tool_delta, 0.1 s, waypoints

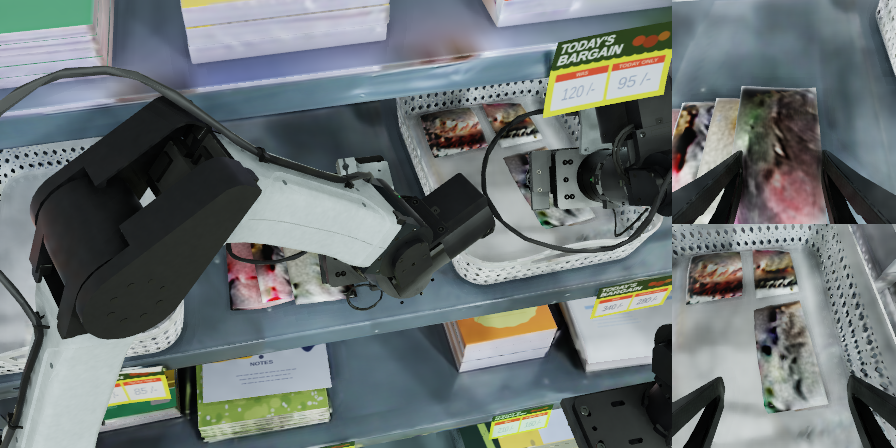R 287 619 559, -7 73 68, 99 -1 11, 93. L 18 650 485, -24 68 69, 96 7 26, 60. Camera 695, 0 79 62, 100 0 0

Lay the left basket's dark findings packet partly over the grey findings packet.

R500500500500500500501 L483492513505497504496
